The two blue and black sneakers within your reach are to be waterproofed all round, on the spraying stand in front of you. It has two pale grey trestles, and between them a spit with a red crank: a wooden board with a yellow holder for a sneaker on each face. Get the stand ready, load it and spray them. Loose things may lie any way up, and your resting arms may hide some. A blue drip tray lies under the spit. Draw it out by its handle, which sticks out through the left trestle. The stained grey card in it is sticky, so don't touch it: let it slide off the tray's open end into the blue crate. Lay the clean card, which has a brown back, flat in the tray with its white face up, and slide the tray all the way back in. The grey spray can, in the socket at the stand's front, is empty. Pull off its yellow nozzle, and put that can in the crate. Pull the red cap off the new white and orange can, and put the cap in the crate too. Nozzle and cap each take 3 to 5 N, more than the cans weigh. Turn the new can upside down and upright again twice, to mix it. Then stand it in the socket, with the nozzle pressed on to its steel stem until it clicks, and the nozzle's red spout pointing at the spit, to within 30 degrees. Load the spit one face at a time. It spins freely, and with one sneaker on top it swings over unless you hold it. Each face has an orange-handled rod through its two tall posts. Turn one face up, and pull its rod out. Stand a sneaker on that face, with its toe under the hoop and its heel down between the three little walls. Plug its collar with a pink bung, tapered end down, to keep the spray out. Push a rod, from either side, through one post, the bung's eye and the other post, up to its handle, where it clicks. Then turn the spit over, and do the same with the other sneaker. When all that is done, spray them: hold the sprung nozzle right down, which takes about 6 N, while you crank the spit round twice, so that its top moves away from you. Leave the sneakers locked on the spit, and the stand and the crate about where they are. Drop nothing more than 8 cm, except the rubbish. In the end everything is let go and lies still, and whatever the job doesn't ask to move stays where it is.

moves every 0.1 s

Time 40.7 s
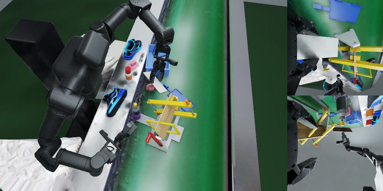C558 R482732357567476570490403477108e370721317 L514754434482579442435446447089e479665520

L523522514505499490490
L524523512505499491490
L525524508505498491490
L525525506505498491490
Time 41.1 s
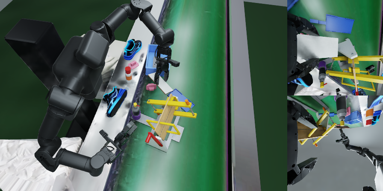C558 R482732357567476570490403477108e370721317 L526763438495585447429460442089e480666519

L514517505503499494490
L515517502503500495490
L523521500504499493490
L526525499505499492490
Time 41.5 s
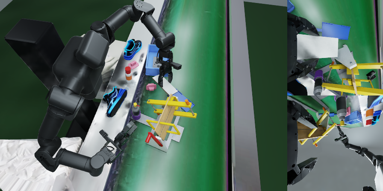C558 R482732357567476570490403477108e370721317 L535770439506587452426471440089e483668516

L515517501503499495490
L515517498502500496490
L523522496503499494490
L525525494504499493490
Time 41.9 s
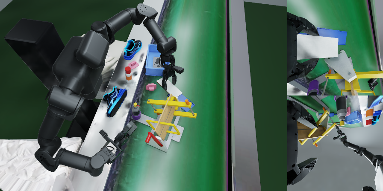C558 R482732357567476570490403477108e370721317 L544778437514588456424481438089e487671511

L514518497503500496490
L515517497503500496490
L523521496503499494490
L525525494504499493490
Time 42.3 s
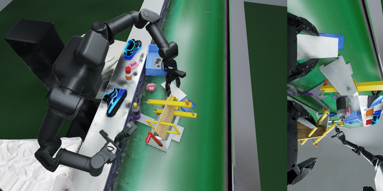C558 R482732357567476570490403477108e370721317 L552783435521589459423489437089e491674506

L515518497503499496490
L512517495502500497490
L515518495502499496490
L513518494502500497490
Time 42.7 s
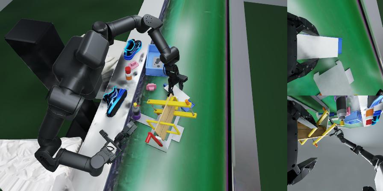C558 R482732357567476570490403477108e370721317 L560791433528589463424497436089e495679499

L510515496501500498490
L508511496
L504511496
L503509496500500500490
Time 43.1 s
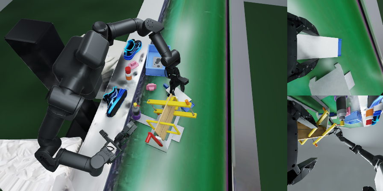C558 R482732357567476570490403477108e370721317 L563796431530588464424499435089e497682494

L502507496
L502506496
L502505496
L501505497
